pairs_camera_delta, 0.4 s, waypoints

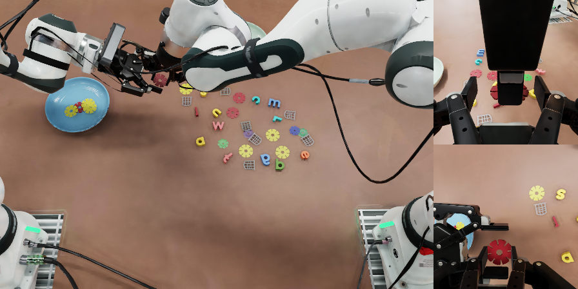R -152 -179 1059, -35 32 88, 91 34 24, 38. L -147 -177 1071, 92 32 22, -21 89 -41, 70. Camera 1083, 0 -42 -91

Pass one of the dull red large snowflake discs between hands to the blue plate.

R: position x=+4 y=+2 z=+0 rotation rx=-0.3 ry=+0.2 rz=-1.0 grip=-38 | L: position x=-4 y=+3 z=+0 rotation rx=+0.1 ry=-0.8 rz=-0.1
